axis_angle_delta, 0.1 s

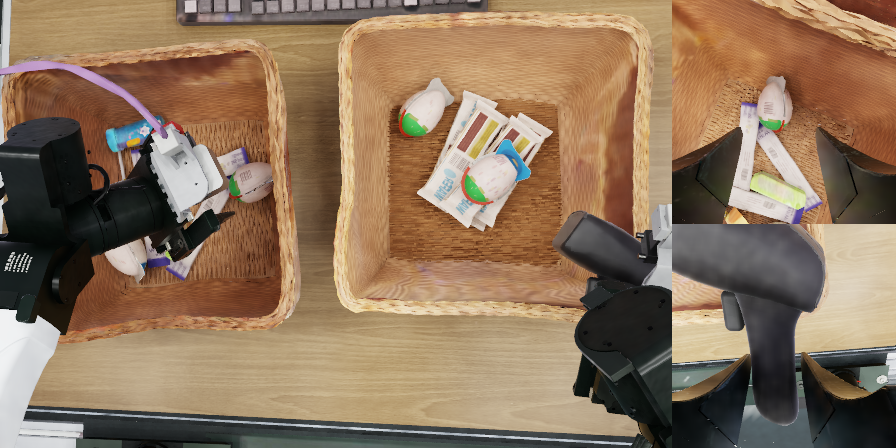R 205 -192 236, 40 -3 -92, -7 -100 0, 40. L 343 201 143, 37 -66 -65, -88 -48 -1, 59. Camera 286 -11 855, 3 11 -99, 2 -99 -11

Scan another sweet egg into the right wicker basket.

right position: 0.0 0.0 0.0; gripper: 0.0
left position: 0.5 -0.5 -2.4; rotation: -0.38 -0.51 -0.77 9.7; gripper: 5.9
